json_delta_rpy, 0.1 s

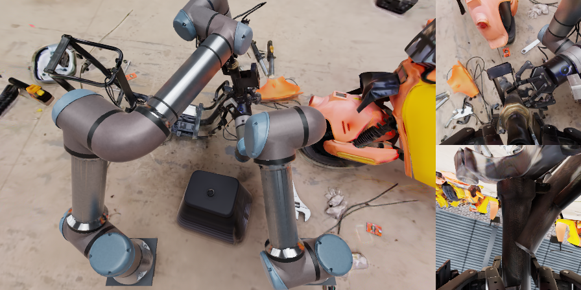R 682 -77 414, 99 8 8, -6 96 -27, 42. L 674 -35 566, 10 -27 -96, -87 45 -21, 48. Camera -91 31 1201, 51 -2 -86, 0 -100 2

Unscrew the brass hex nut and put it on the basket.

{"right": {"grip": 0.03}, "left": {"position": {"x": 0.0, "y": -0.3, "z": -1.0}, "grip": 0.50}}
